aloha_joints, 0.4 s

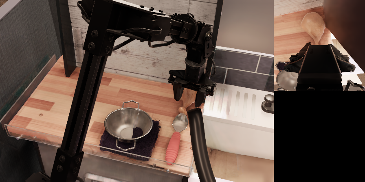R joints -18 29 4 1 58 -10, 357 -112 47, 1 2 -100, -14 -99 -2, 35. Camera -211 -176 560, 71 23 -66, 30 -95 0
[-0.306, 0.507, 0.070, 0.011, 1.004, -0.177, 0.69]

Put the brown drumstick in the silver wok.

[-0.287, 0.509, 0.061, 0.002, 1.016, -0.165, 0.69]
